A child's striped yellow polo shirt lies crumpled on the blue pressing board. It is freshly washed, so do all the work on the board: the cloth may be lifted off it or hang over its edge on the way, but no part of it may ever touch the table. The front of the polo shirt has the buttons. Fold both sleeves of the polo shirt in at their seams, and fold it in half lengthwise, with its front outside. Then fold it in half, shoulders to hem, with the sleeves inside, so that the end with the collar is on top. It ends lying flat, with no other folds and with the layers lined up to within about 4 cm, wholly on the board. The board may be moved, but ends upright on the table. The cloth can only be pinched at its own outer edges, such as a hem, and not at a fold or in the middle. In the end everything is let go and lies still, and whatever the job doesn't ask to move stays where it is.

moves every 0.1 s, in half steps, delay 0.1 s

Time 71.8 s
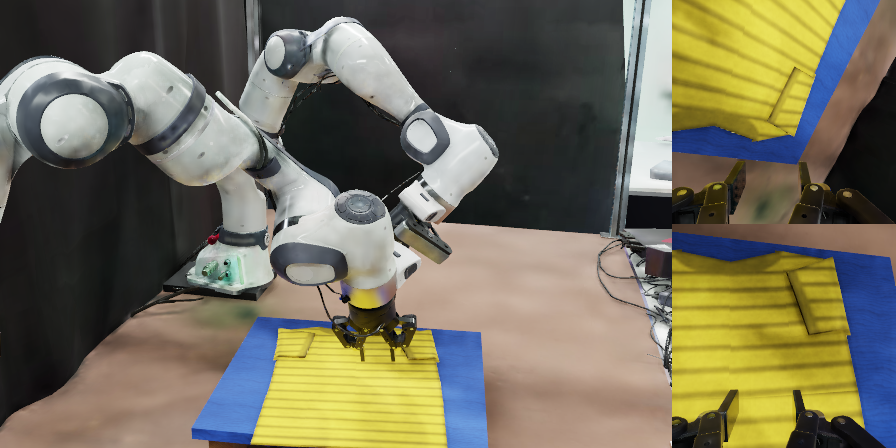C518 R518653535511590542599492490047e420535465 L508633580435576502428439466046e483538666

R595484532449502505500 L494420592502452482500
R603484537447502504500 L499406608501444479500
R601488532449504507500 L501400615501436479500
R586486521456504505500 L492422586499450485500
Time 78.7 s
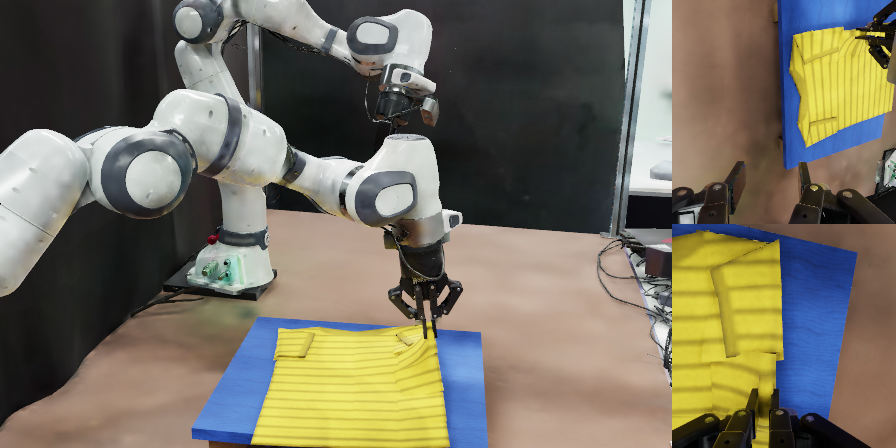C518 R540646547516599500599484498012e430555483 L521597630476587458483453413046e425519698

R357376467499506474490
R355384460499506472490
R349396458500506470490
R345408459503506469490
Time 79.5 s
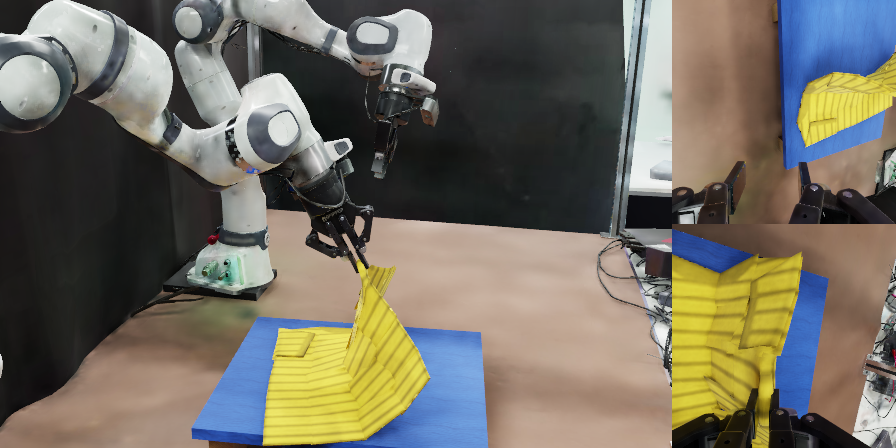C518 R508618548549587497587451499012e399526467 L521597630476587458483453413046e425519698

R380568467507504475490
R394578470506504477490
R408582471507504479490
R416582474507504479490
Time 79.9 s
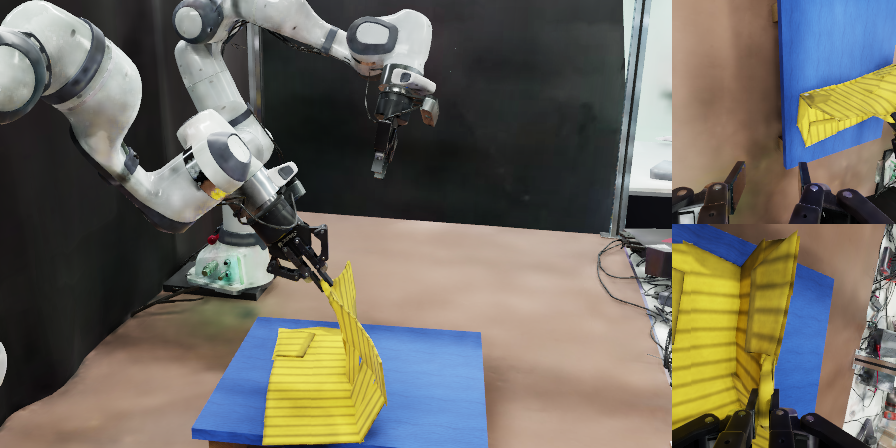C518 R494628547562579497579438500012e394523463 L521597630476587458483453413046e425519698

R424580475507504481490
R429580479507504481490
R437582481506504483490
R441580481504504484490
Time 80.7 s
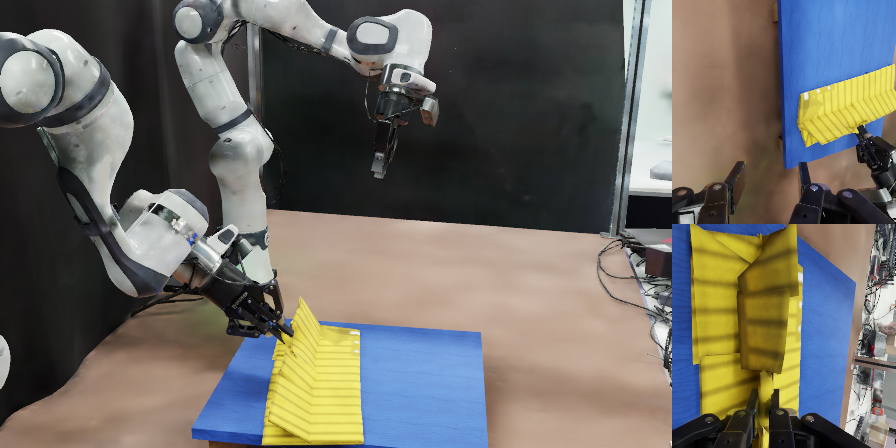C518 R477651547574567499567426499012e394526470 L521597630476587458483453413046e425519698

R487502476502506494523
R492492476502506494523
R473464475501506496535
R451436476501506496526
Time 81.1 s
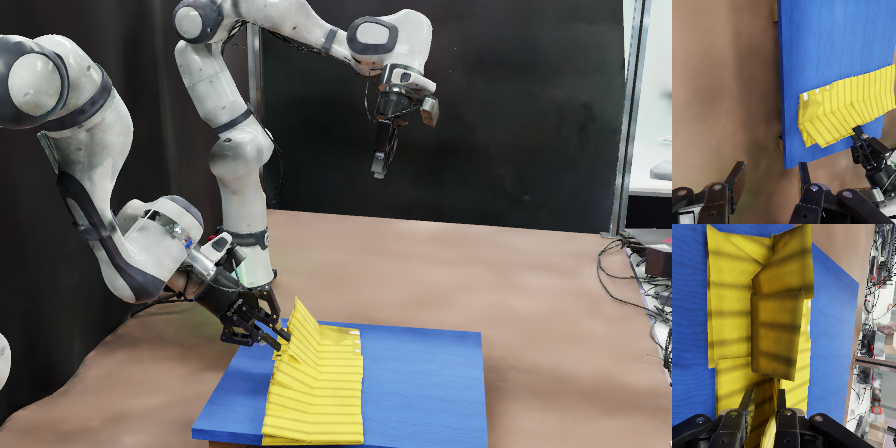C518 R476653548575566499566425499026e394526472 L521597630476587458483453413046e425519698

R448422490516518504516
R450414497529532515508
R491438514549554530500
R529464532561574543500
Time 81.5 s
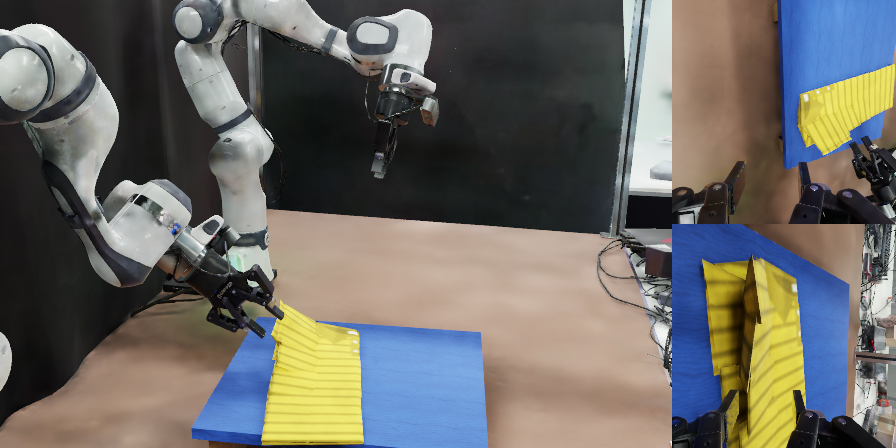C518 R471646551573568499568428486047e391525469 L521597630476587458483453413046e425519698

R559490553569588551500
R579508569570598553500
R588522581566606554500
R587528589559610555500
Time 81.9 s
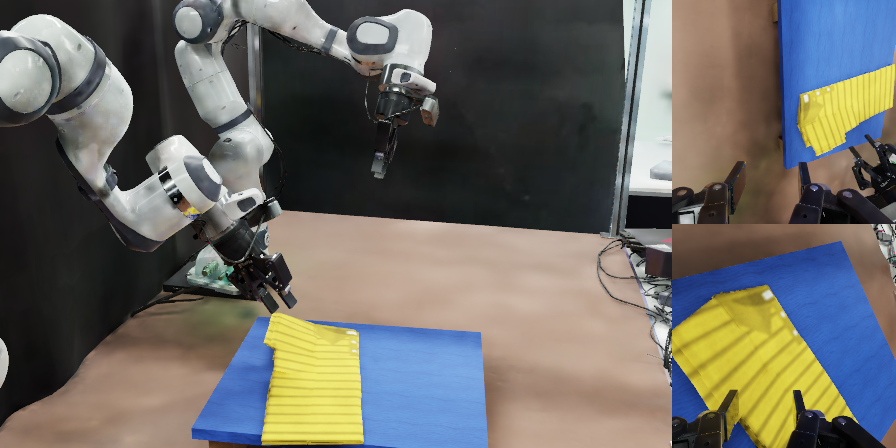C518 R477641558553585498565458437048e395526470 L521597630476587458483453413046e425519698

R584530596549616554500
R580528597539620557500
R575526599528622557500
R573522603521622559500
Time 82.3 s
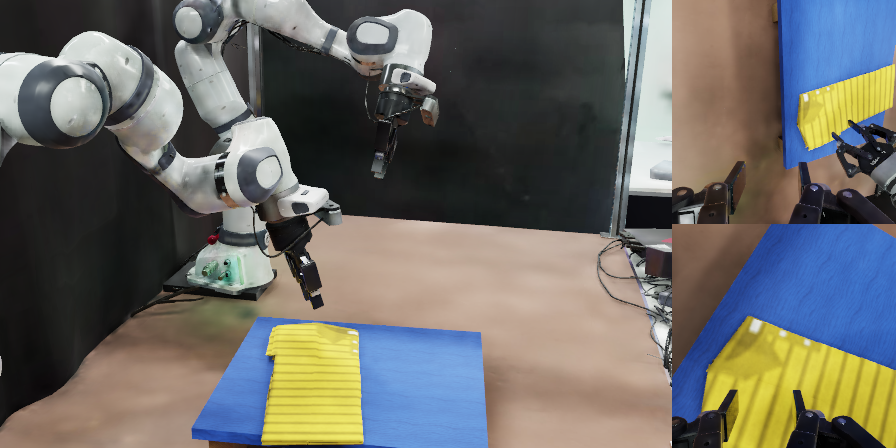C518 R490644570527596500525493404048e406536481 L521597630476587458483453413046e425519698

R558518587513598547500
R546512574508574537500
R525500554504546523500
R504496536501526515500
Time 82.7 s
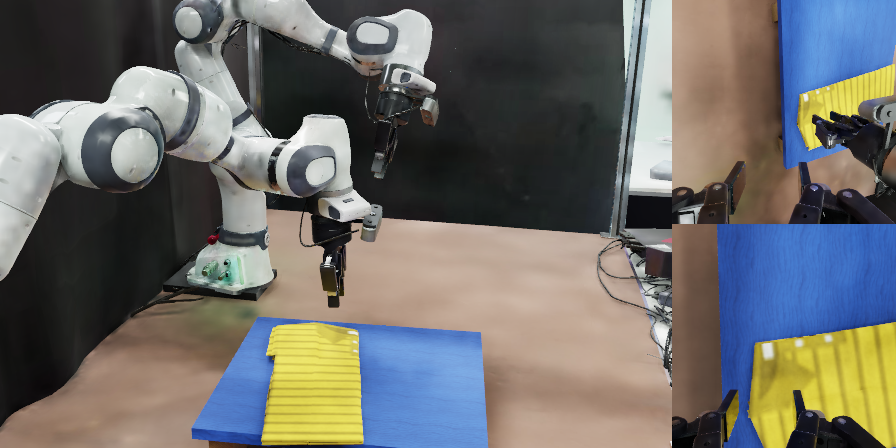C518 R499648579506600500483501401048e418551491 L521597630476587458483453413046e425519698

R493492521499514508500
R485488512499510508500
R481488506500508506500
R480488501498506506500
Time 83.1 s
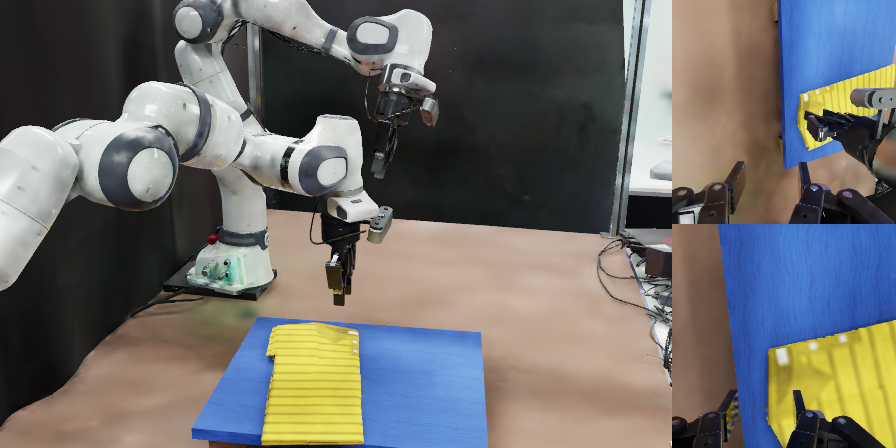C518 R502648583502600500474501403048e422558494 L521597630476587458483453413046e425519698

R483490500498504506500
R488494498
R492498499
hold
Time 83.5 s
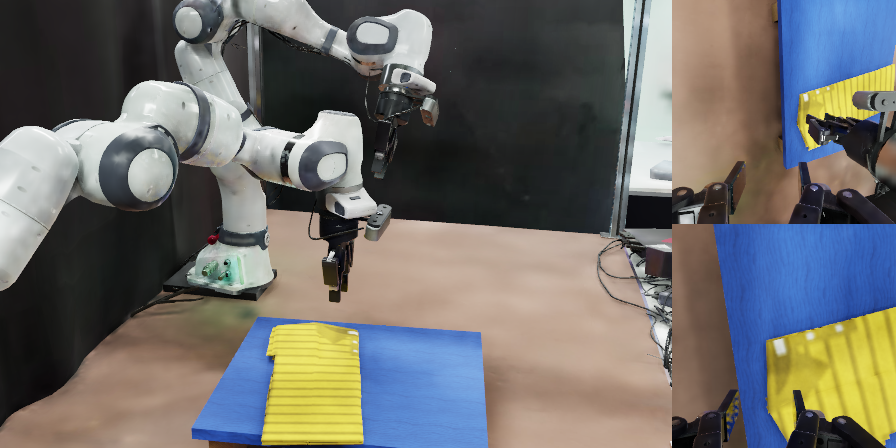C518 R500647584500600500472500404048e422558494 L521597630476587458483453413046e425519698

hold
hold
hold
hold
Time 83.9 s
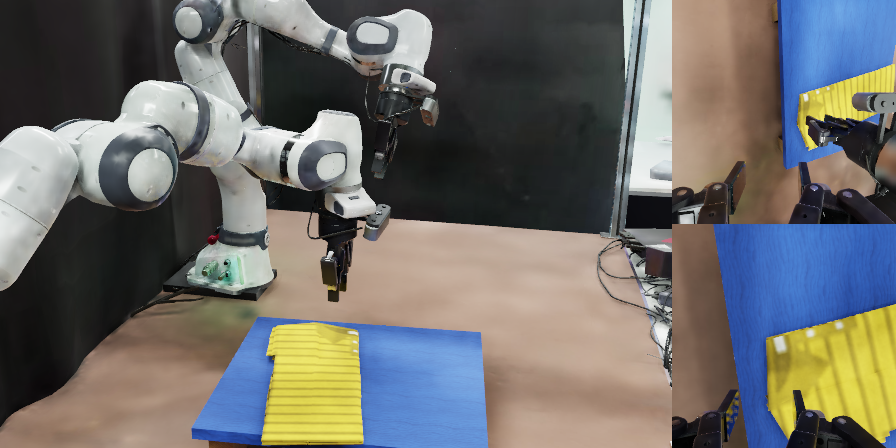C518 R500647584499600500472500404048e422558495 L521597630476587458483453413046e425519698

R501500496
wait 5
R501546498
R501590498
R502604501
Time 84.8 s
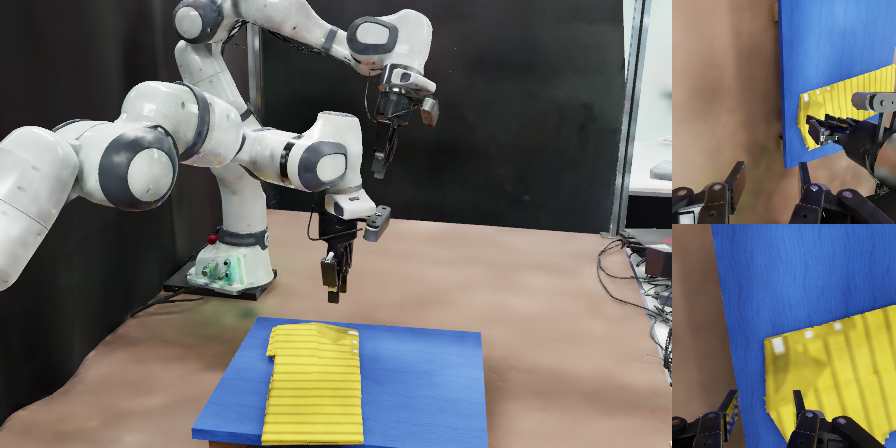C518 R499649583499600499472499404048e422558495 L521597630476587458483453413046e425519698

R503600503
R504572506
R506544506
R506518506
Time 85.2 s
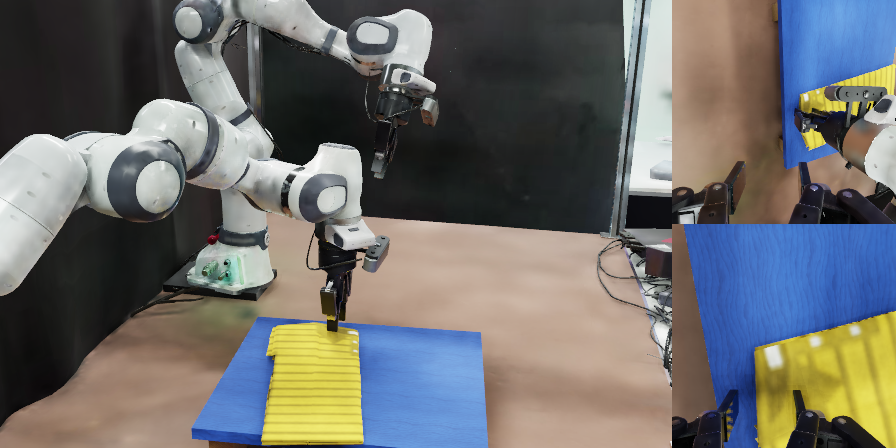C518 R499663583498600498472497404048e423563497 L521597630476587458483453413046e425519698

R506506506
R506502506505500498460
R504502506505500498460
R504504506505500498460
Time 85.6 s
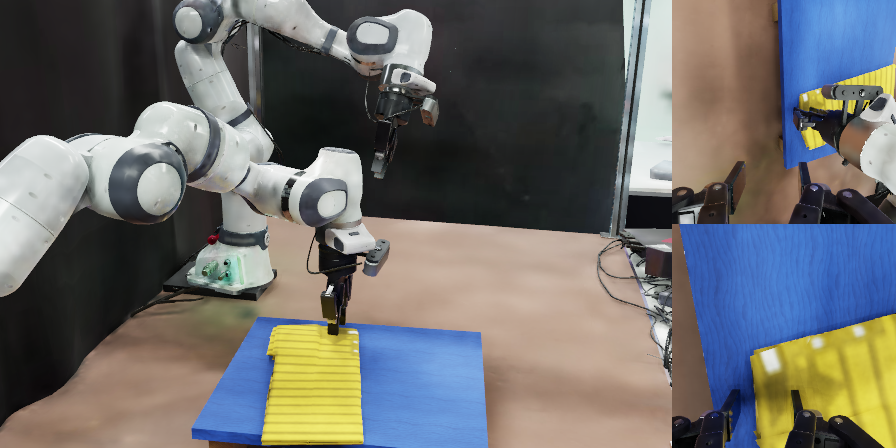C518 R499664582499600498472497404039e424563497 L521597630476587458483453413046e425519698

R502508507505500498466
R502508507505500498470
R497510503503500499472
R494512500502500501479
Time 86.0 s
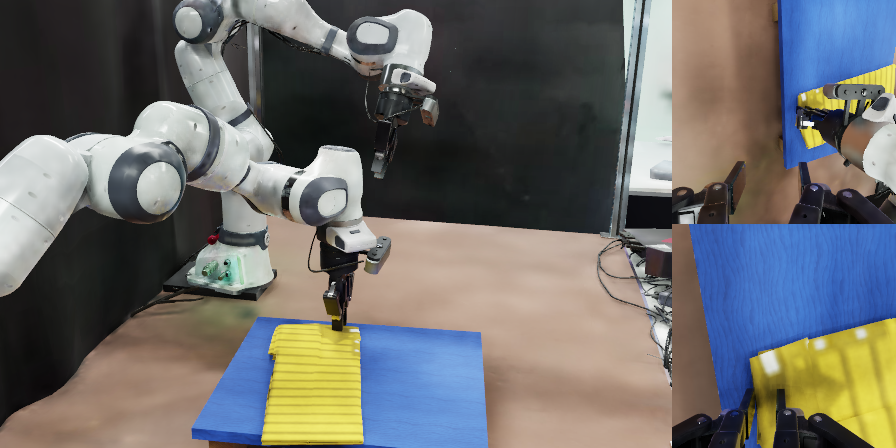C518 R501663584500600500472500404017e423563497 L521597630476587458483453413046e425519698

R492510497499500502486
R492508497499500502488
R492508497499500502488
R492508497499500502488
R492508497
R493486508504500501490
R493466519510500502490
R494422540518500502490
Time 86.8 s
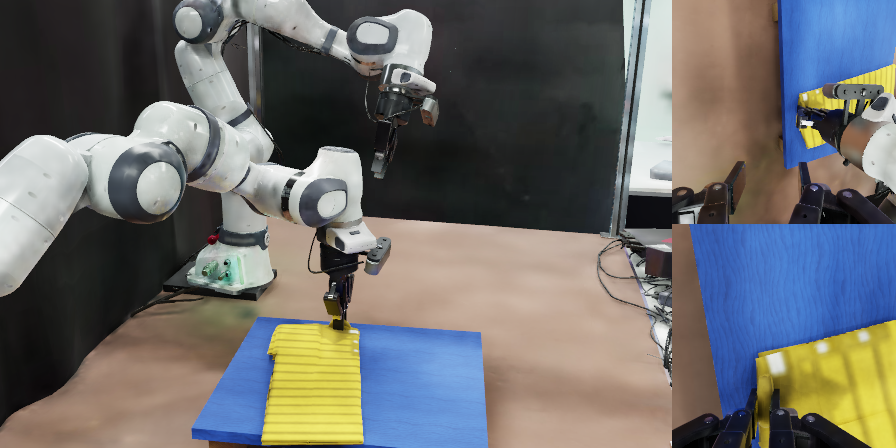C518 R501664584500600500472500404012e423563497 L521597630476587458483453413046e425519698

R496382558525500501490
R498348563527498501490
R502330565530498500490
R504334531527496501490
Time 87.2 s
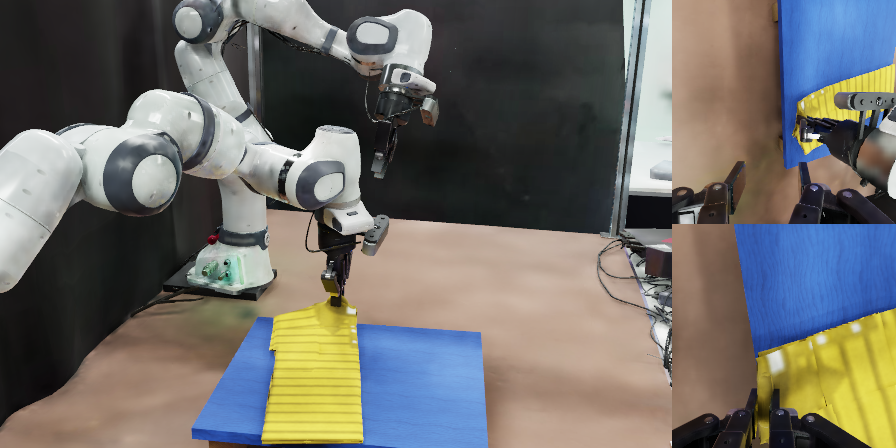C518 R500651592501599511470511405012e422559495 L521597630476587458483453413046e425519698

R503344497526496503490
R502356448525496503490
R497366408522496504490
R492382376523494502490
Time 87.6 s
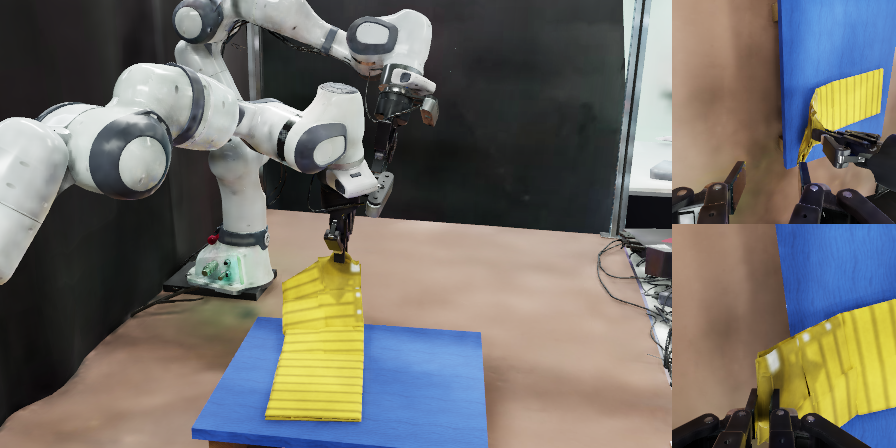C518 R502629594501597524470523408012e420550488 L521597630476587458483453413046e425519698

R485394360523494500490
R479416346524494498490
R474432337524496498490
R473460333527496497490
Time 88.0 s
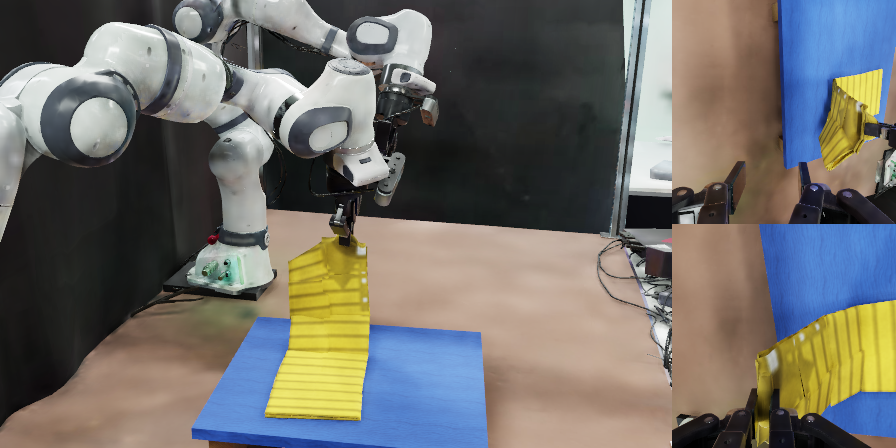C518 R504616578499594534470532410012e416537475 L521597630476587458483453413046e425519698

R473482333527496497490
R476510336527496495490
R479530341527498495490
R482554357528498493490
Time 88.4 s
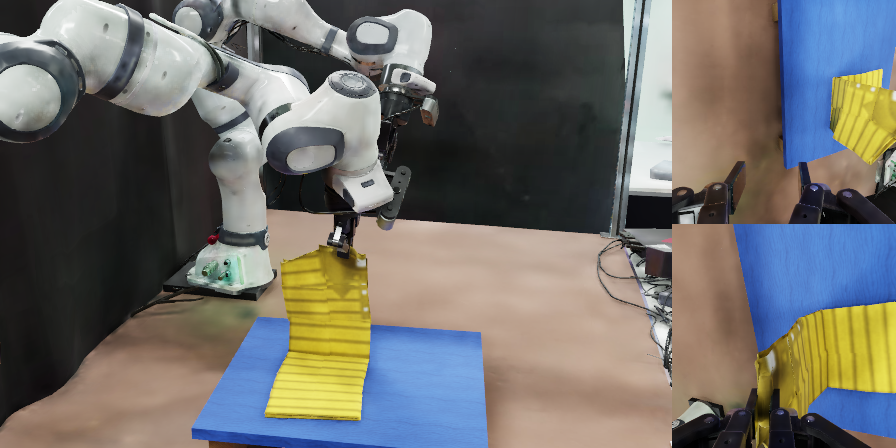C518 R503614552497587549469546416012e406526460 L521597630476587458483453413046e425519698

R483572370530498494490
R488586387530496494490
R491594397529496491490
R497594409529498491490
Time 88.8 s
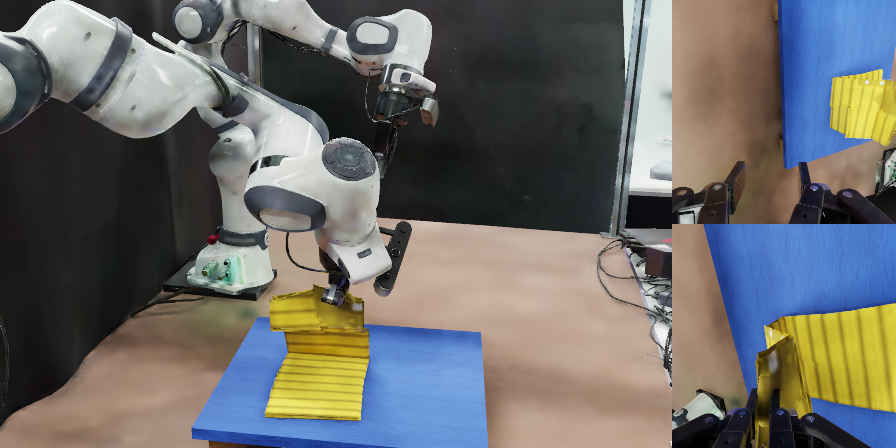C518 R501627533497579562469558425012e402524453 L521597630476587458483453413046e425519698

R502596418526498492490
R507588432524496492490
R510580444522496493490
R511556464519494494490
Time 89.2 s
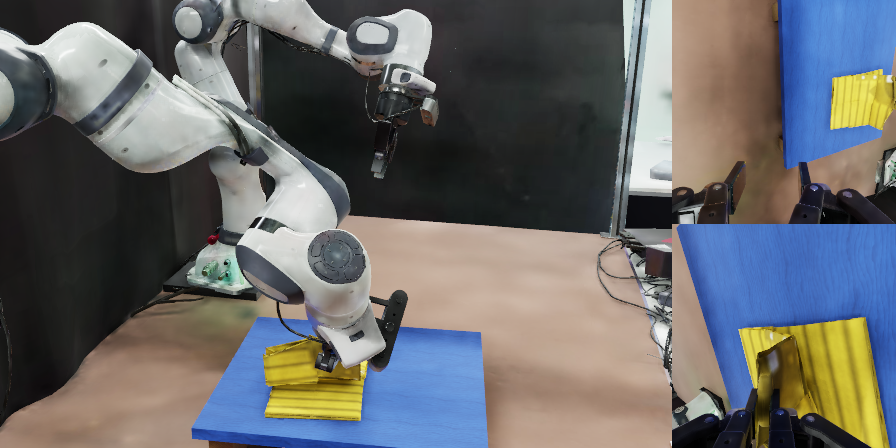C518 R499643519500571571468567433012e406525451 L521597630476587458483453413046e425519698

R512538479517494495490
R513512494512494496523
R511496504510494495523
R511476500508494496535
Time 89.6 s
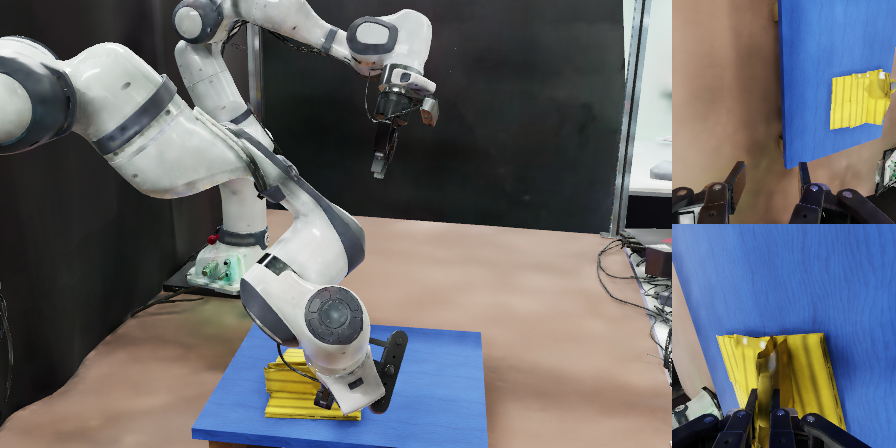C518 R499651513500567575468571437013e412527451 L521597630476587458483453413046e425519698

R512460491506494496525
R507424462502494494516
R500388436498494493507
R461366424476494491500
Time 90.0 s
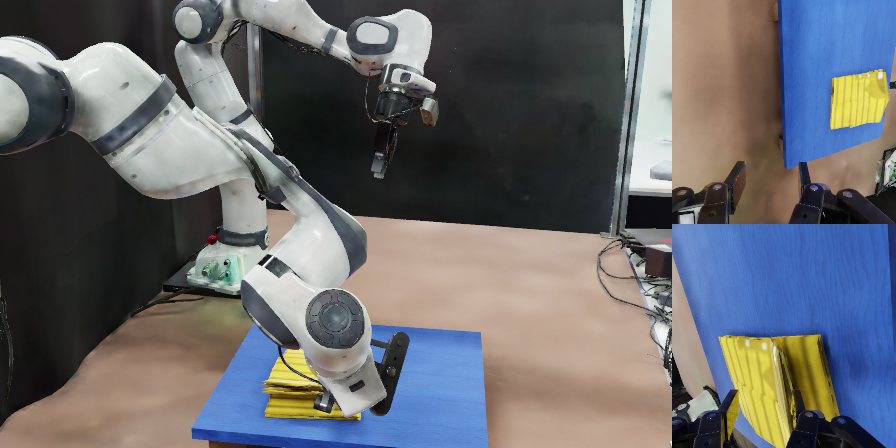C518 R500649511500566575469571437047e410526449 L521597630476587458483453413046e425519698

R424356421457496489500
R385356431441496487500
R366358436430498481500
R371376445433500480500
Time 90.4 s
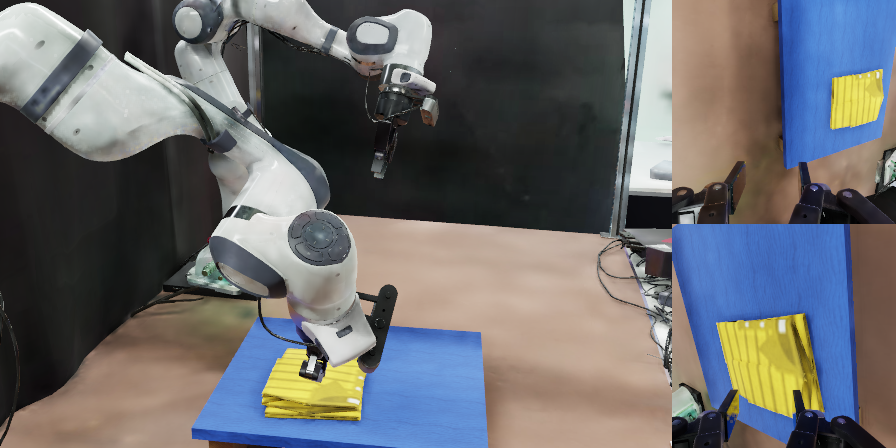C518 R492633500499580560473558423047e391520444 L521597630476587458483453413046e425519698

R386394446439500480500
R427430454459502483500
R459462462474502489500
R483484470487502495500
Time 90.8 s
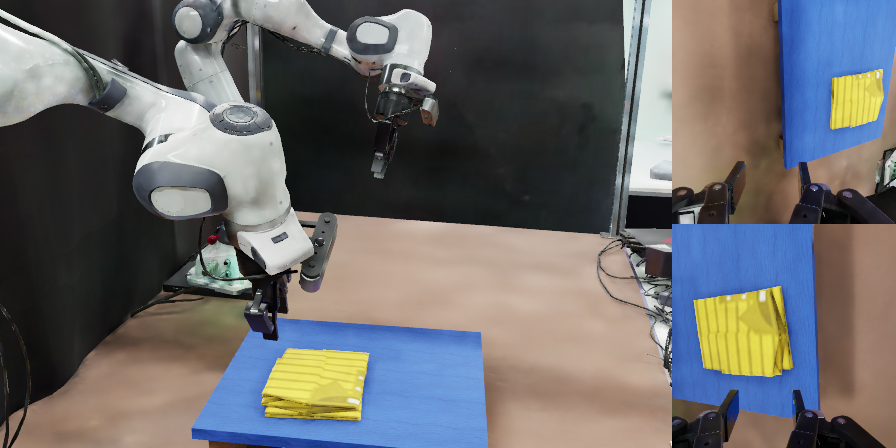C518 R477618495507592538478538410047e363520440 L521597630476587458483453413046e425519698

R497494478492502499500
R504494484494500500500
R507490488494500500500
R505488493494500500500
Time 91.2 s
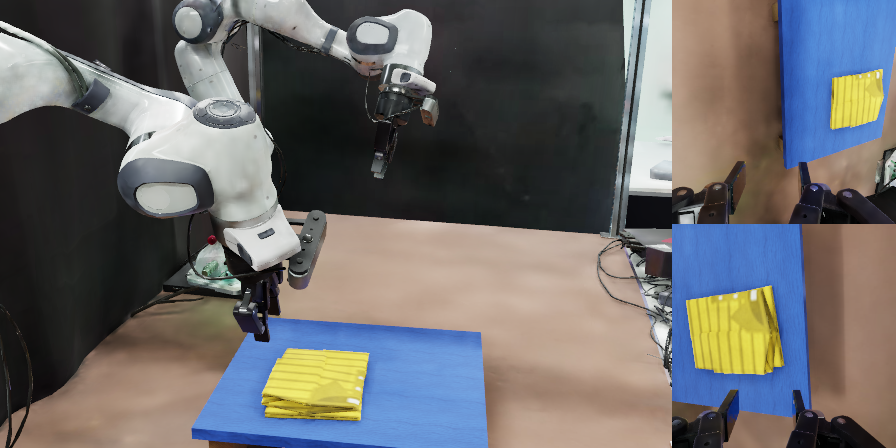C518 R475618492508593535478536409047e359520440 L521597630476587458483453413046e425519698

R503488499
R503488503
R501490503
R502494501
